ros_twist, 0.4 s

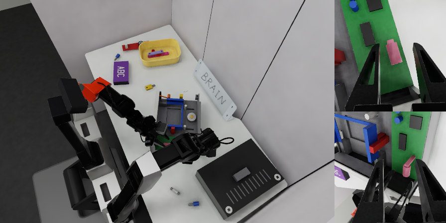R 356 -250 205, 29 48 -83, -42 -71 -56, 30. L 291 -167 137, 52 -53 -67, -71 -70 0, 34. Camera 107 -571 1157, 23 45 -86, 90 -45 0

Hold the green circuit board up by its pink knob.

right_twist: {linear: {x: 0.000, y: 0.000, z: 0.000}, angular: {x: 0.00, y: 0.00, z: 0.00}}
right_gripper: {position: 0.030}
left_twist: {linear: {x: 0.008, y: 0.001, z: -0.021}, angular: {x: 0.04, y: 0.03, z: 0.01}}
left_gripper: {position: 0.034}
